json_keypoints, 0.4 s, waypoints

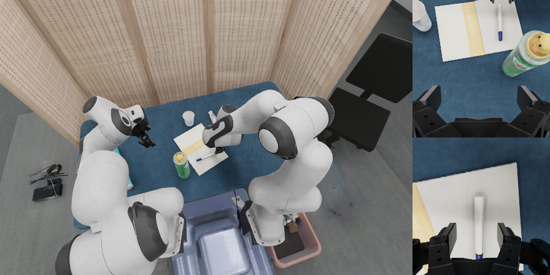R 360 -38 76, -6 19 -98, -95 -32 -1, 47. L 334 265 299, 13 -39 -91, -95 -31 0, 85. Camera -186 43 1126, 51 -3 -86, -9 -100 -2
{"right": {"points": [367.1, -61.8, 194.0, 391.8, -27.8, 76.7, 328.3, -48.9, 76.3]}, "left": {"points": [319.1, 312.1, 408.0, 284.4, 248.6, 298.8, 384.1, 281.6, 298.5]}}

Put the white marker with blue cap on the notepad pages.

{"right": {"points": [358.3, -39.8, 268.9, 407.6, -22.7, 148.8, 308.1, -55.3, 148.9]}, "left": {"points": [319.2, 312.0, 408.0, 284.5, 248.5, 298.8, 384.1, 281.4, 298.5]}}
